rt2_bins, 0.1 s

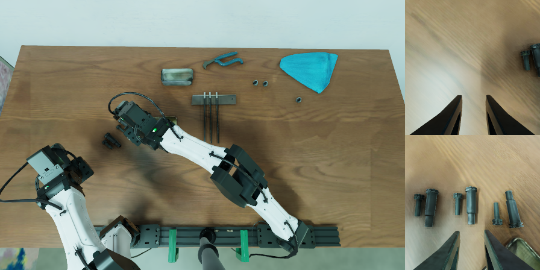R 361 261 84, 40 52 -75, 79 -62 0, 24. L 195 417 120, 37 32 -88, 65 -76 0, 25. Camera 33 34 909, 34 -2 -94, 0 -100 2

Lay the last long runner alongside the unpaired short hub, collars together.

0 121 119 128 125 130 129 187 128 128 128 128 128 128 185
